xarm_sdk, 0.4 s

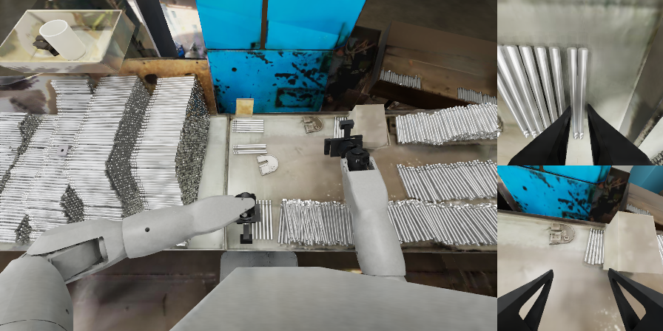R 592 -308 120, 77 -11 -63, 0 -98 17, 89. L 301 72 16, 1 0 -100, -1 100 0, 25. Base. Head 0 66. Camera 162 59 840, 40 0 -91, 0 -100 -1
right.set_servo_cartesian([591.9, -308.0, 120.4, 164.5, -49.3, 11.9])
right.set_gripper_position(840)
left.set_servo_cartesian([300.8, 71.5, 16.1, 179.8, 0.4, -179.3])
left.set_gripper_position(239)
base.move(0.0, 0.0, 0.0)
head.move(0.0, 66.0)

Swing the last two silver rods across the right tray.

right.set_servo_cartesian([591.9, -308.0, 120.2, 164.5, -49.3, 11.9])
left.set_servo_cartesian([299.9, 71.0, 14.8, 179.7, -0.1, -179.4])
left.set_gripper_position(179)
base.move(-0.2, 0.1, 0.0)
